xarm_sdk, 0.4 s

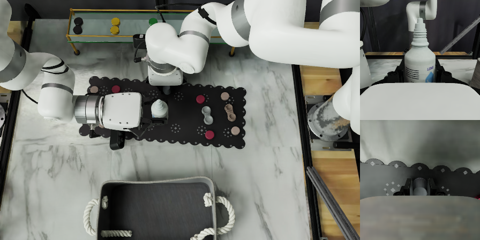R 108 -30 23, 0 0 -100, 2 -100 0, 24. L -20 -29 149, -1 -100 0, -100 1 0, 44. Camera -340 -81 978, 34 1 -94, 1 -100 -1
right.set_servo_cartesian([108.0, -30.1, 22.8, 179.9, 0.2, 1.3])
right.set_gripper_position(227)
left.set_servo_cartesian([-20.5, -29.0, 148.6, 88.9, -89.7, 0.7])
left.set_gripper_position(420)

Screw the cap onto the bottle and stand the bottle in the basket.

right.set_servo_cartesian([108.1, -28.5, 40.3, 180.0, 0.2, 1.3])
right.set_gripper_position(110)
left.set_servo_cartesian([-20.6, -28.9, 148.6, 120.0, -89.7, -30.4])
left.set_gripper_position(318)
